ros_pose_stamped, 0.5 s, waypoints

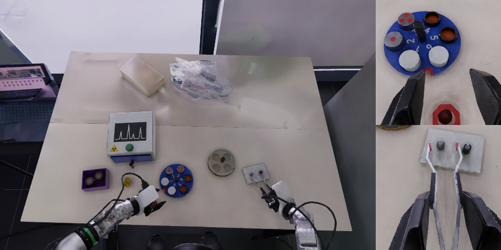R 257 -281 55, 62 33 -71, 45 -89 -1, 30. L 233 111 67, 41 -67 -62, -85 -53 2, 44. Camera 78 15 985, 43 0 -90, 2 -100 0
right_pose: {position: {x: 0.2571, y: -0.2808, z: 0.0550}, orientation: {x: -0.901, y: -0.213, z: -0.367, w: 0.094}}
right_gripper: {position: 0.0305}
left_pose: {position: {x: 0.2333, y: 0.1111, z: 0.0673}, orientation: {x: 0.791, y: -0.431, z: 0.375, w: 0.218}}
left_gripper: {position: 0.0436}

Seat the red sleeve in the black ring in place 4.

right_pose: {position: {x: 0.2570, y: -0.2815, z: 0.0548}, orientation: {x: -0.901, y: -0.212, z: -0.366, w: 0.094}}
right_gripper: {position: 0.0276}
left_pose: {position: {x: 0.2166, y: 0.1448, z: 0.0613}, orientation: {x: 0.787, y: -0.434, z: 0.382, w: 0.217}}
left_gripper: {position: 0.0441}
